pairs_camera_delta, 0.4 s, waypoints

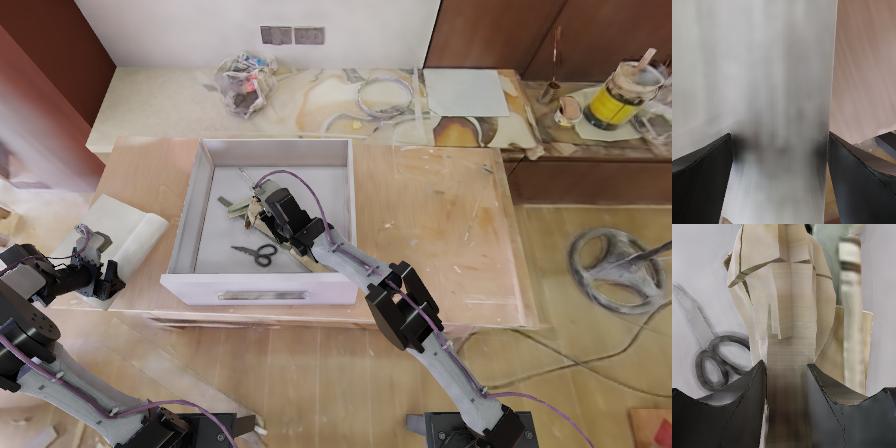R -156 6 954, -51 -21 83, 74 -60 31, 26. L -592 146 923, 22 -11 97, 92 34 -17, 66. Camera 977, 1 -45 -89

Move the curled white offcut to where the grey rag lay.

R: position x=-12 y=+33 z=+27 rotation rx=-1.5 ry=+0.9 rz=-0.7 grip=-26 | L: grip=-41
